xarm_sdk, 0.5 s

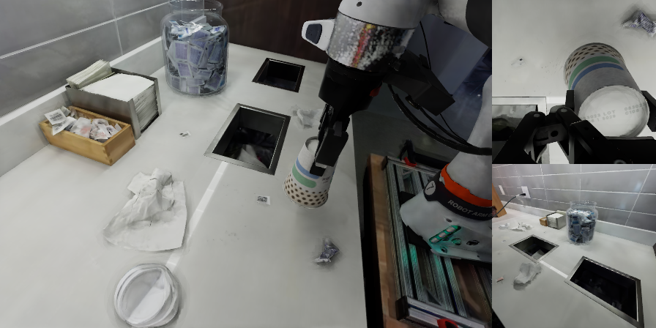R 336 154 155, 0 0 -100, -3 100 0, 66. Camera 383 506 427, 16 -71 -68, -94 -32 11
arm.set_servo_cartesian([335.6, 154.2, 154.7, 179.9, -0.3, -178.0])
arm.set_gripper_position(633)

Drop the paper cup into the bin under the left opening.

arm.set_servo_cartesian([343.8, 143.5, 158.4, 180.1, -0.2, -177.2])
arm.set_gripper_position(632)
